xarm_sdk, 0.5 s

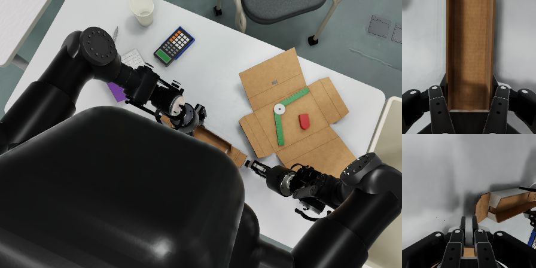R 218 -164 42, 11 61 -79, 2 79 61, 11. L 239 31 11, -4 -30 -95, -100 9 1, 55. Camera 89 -55 1047, 15 7 -99, 44 -90 0
right.set_servo_cartesian([217.9, -164.0, 41.8, 142.1, 4.0, 175.3])
right.set_gripper_position(107)
left.set_servo_cartesian([239.5, 30.9, 11.0, 179.4, -17.3, -95.1])
left.set_gripper_position(535)

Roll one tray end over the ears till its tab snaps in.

right.set_servo_cartesian([222.4, -144.3, 23.1, 141.3, 3.8, 174.5])
right.set_gripper_position(213)
left.set_servo_cartesian([239.4, 30.9, 11.0, 179.5, -17.3, -95.2])
left.set_gripper_position(465)
